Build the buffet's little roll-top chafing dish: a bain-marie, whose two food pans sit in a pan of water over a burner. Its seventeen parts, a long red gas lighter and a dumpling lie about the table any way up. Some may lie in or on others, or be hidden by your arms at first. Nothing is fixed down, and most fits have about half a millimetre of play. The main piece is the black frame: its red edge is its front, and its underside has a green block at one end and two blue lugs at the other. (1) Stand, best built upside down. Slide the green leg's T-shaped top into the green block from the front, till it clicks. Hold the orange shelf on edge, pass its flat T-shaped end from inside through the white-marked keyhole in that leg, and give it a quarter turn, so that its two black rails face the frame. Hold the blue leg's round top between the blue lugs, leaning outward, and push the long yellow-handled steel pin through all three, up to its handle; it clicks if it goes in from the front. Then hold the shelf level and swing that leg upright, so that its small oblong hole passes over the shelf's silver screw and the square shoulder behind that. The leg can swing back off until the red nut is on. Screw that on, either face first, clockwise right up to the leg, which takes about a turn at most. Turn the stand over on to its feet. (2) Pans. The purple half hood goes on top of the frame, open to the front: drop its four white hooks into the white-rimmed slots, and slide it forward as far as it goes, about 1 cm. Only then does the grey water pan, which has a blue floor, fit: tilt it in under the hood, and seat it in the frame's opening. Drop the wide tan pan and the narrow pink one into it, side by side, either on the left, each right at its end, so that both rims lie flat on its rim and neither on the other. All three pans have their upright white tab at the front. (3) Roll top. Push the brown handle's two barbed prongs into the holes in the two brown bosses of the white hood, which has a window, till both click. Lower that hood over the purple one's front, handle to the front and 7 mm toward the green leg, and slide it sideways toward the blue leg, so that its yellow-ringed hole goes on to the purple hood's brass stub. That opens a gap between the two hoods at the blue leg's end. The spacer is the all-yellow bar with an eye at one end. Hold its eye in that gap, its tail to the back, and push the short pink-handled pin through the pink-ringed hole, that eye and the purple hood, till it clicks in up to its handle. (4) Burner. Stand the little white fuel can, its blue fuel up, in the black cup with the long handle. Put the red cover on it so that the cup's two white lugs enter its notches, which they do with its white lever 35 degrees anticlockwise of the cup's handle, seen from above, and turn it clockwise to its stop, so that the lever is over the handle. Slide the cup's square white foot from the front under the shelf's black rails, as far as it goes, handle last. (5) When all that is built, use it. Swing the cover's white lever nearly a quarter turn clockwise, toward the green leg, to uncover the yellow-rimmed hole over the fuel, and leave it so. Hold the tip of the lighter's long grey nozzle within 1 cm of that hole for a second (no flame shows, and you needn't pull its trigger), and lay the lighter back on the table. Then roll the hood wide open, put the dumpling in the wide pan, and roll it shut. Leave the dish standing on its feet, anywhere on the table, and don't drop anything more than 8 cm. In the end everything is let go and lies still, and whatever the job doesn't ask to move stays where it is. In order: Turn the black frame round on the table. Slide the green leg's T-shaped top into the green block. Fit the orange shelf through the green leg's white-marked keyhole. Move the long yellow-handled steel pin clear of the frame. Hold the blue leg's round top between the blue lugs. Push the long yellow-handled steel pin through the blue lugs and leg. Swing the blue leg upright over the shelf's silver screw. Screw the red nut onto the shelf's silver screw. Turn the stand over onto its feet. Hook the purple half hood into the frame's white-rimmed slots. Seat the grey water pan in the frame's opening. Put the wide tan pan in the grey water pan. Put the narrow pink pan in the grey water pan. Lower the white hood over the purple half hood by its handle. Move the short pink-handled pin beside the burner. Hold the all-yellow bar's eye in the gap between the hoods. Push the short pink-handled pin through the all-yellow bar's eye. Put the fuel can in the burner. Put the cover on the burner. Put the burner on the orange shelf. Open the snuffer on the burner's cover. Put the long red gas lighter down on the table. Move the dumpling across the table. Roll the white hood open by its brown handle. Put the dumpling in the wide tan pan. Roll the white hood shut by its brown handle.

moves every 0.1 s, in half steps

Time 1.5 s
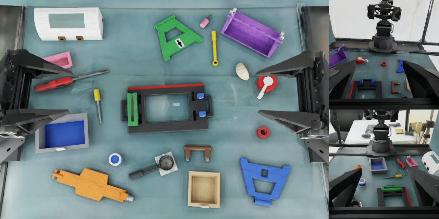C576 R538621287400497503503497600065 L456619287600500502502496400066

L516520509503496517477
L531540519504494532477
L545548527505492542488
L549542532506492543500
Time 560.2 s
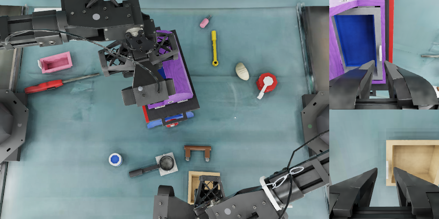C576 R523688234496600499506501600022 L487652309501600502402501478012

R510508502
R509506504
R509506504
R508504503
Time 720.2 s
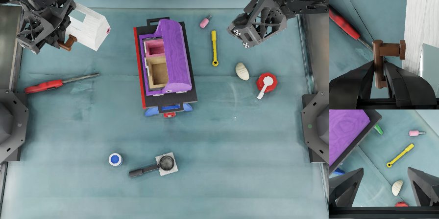C576 R536638333454583533564505577060 L432665334493599491551511585010

R491482499500498507500 L509486519505502496490
R491482499500498507500 L506486519505500496490
R493482500500500507500 L506486519505500496490
R493482500501500508500 L507486517505500496490
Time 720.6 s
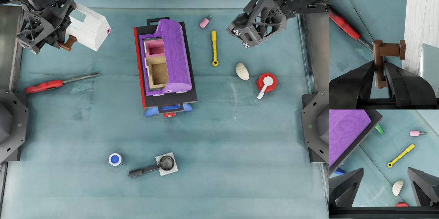C576 R536638333454582532563506577060 L432665334493599491551511585010

R493482500501500508500 L507486517505500496490
R493484500501500506500 L507486517505500496490
R494484498 L508486520506500495490
R494484498501500506500 L509486519506500495490
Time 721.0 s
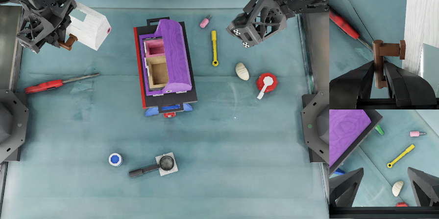C576 R536638333454582532563505577060 L432664335493599492552511585010

R494484498500500507500 L504490515
R492484497500500507500 L502492514
R494484498500500507500 L502492514
R494484498501500506500 L502492514
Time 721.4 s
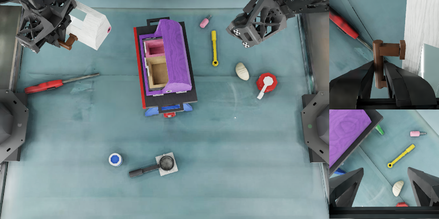C576 R536638333453582532563506577060 L432664335494600492552510585010

R493484500501500506500 L502492514
R494484498501500506500 L502494511
R494482498500500507500 L502494511
R492482497500500507500 L500494510
R494482498501500508500 L500494510
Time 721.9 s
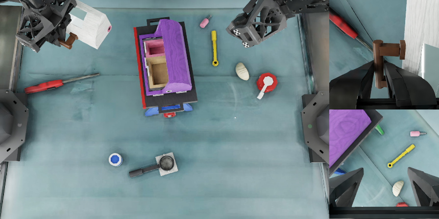C576 R536638333453582532563506577060 L432664335494600493552509585010

R494482498503500507500 L500494510
R494484498501500506500 L500494510
R495484497500500507500 L500494510
R494484498500500507500 L501496508
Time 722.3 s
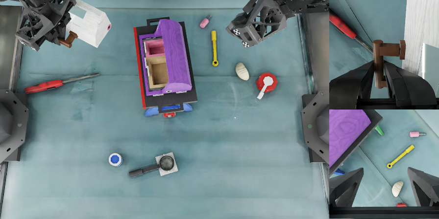C576 R535638333453582533563505577060 L432663336494600493552509585010

R495484497501500506500 L501498506
R494484498501500506500
R494482498500500507500
R494482498500500507500
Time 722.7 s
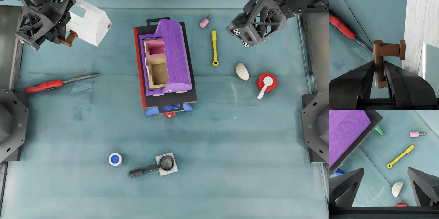C576 R535638333453582533563505577060 L432663336495600494552508585010

R495484497500500507500
R472486512497486505500 L507478483499514502490
R450490526494470505500 L512454462499530502490
R454488527493476507500 L514458463499528502490
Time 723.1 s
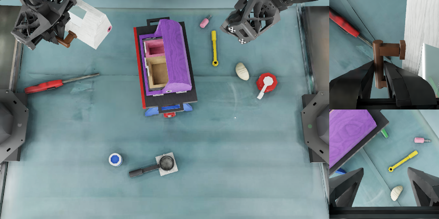C576 R531639336451583525554506584060 L433658334494600494559509580010

R451486529490476508500 L518456457497532500490
R442488528491468506500 L517452451496536502490
R451486522491476506500 L514460459499530502490
R450488523490476508500 L520460453499532502490
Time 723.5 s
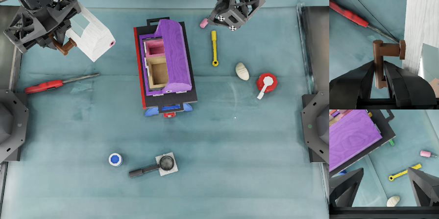C576 R524640340449585513541511591060 L436652327492600494572510568010

R441488525490468508500 L524458448497536500490
R452488520493474507500 L521466456497530500490
R449490520493474507500 L529472452497530500490
R439490521491468509500 L539470447499536502490
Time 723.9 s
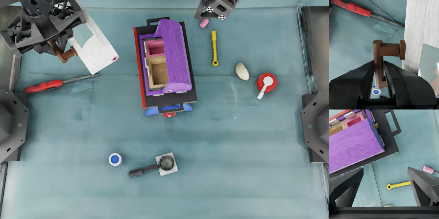C576 R517643344448586499524516596060 L439645320491599495583510554010

R451488514493474507500 L535478454499530502490
R449494513493472507500 L548494460498532503490
R440498512491466506500 L559508468497536505490
R454494507493474507500 L550510474498530503490
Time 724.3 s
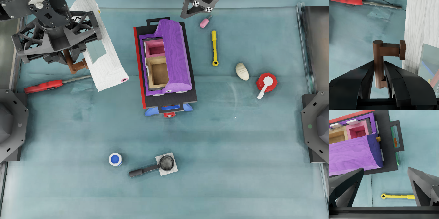C576 R507648347452586482503522597060 L449643313490599496594511533010

R474480502496488509500 L551520494498532503490
R488468499500498510500 L557530516498534503490
R490466498500500510500 L547528516498526503490
R491466496501500508500 L541530514499518502490
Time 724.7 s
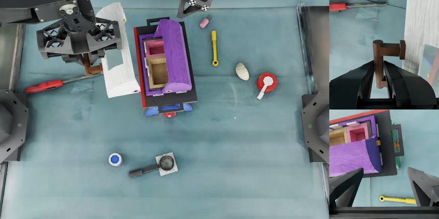C576 R506649348452585479500524597060 L456646314488599497598513517010

R492468494501500508500 L539528515499514502490
R493466495501500508500 L537528514499512502490
R493466495501500508500 L526522511500508500490
R493468495501500508500 L523520506
